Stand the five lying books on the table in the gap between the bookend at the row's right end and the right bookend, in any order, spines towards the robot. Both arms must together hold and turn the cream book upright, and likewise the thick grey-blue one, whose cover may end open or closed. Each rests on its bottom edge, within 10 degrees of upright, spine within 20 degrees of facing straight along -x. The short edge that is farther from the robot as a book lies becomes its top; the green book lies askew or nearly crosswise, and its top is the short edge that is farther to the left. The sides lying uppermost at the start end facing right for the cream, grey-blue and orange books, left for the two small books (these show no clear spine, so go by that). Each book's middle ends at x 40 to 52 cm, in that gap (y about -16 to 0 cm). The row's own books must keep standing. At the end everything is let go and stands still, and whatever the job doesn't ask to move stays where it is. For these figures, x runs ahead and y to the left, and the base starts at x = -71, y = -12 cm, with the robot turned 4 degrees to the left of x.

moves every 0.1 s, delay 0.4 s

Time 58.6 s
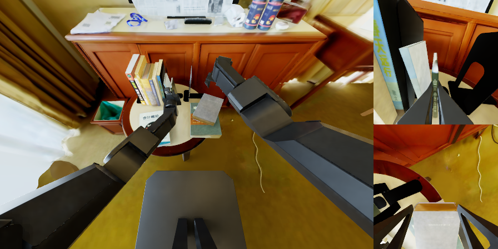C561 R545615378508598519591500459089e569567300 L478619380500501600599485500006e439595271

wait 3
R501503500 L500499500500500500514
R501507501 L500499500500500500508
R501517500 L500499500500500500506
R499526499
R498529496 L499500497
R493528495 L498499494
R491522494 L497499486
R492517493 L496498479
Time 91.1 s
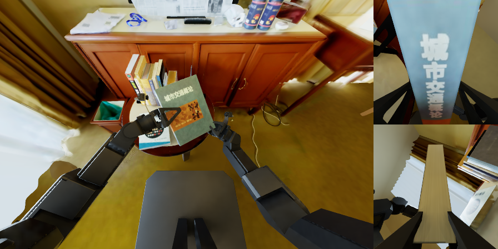C560 R520595310418448524468577555034e585602233 L492581315586500550532423445090e402589230

L503498501501501500460
L503499501500500500467
L502499501500500500467
L502499500500500500467
hold
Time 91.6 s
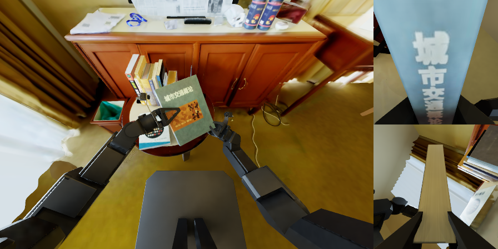C560 R520595310418448525468577554034e585602233 L493581315587500549532424444034e403590231

hold
R499500500500500499533
R500500500500500499533
R499500499500499499529
R500505500499499498508 L499493499
R501505501 L500491498
R502504502 L500491498
R502504501 L500491499
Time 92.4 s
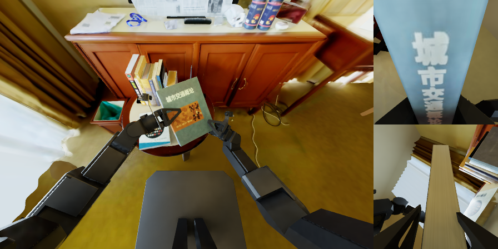C560 R520594310419447524467576556061e585603233 L493584316587503549534423446034e404590232

R506507500 L500492499
R511510498 L500492499
R523518495 L499493499
R535527492497501499500 L499495500
R544536489495502496500 L498497502
R547538486494503495500 L498498501
R542531481490508491500 L499499504502497502490
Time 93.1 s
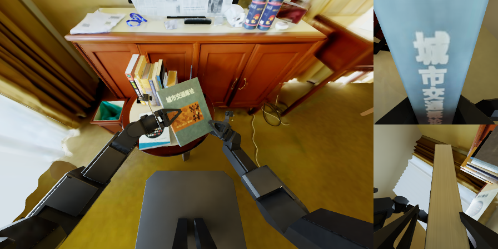C560 R521594309419445522465574557066e585602233 L494583315587503549533423445034e404590232

R540522480485516490500 L501501504503495504490
R528508470483516485494 L504503508505489509490
R528494471482521482494 L509500509509484512490
R524482469484522481490 L514497510511481513490
R519478467484522480493 L519497509513480516490
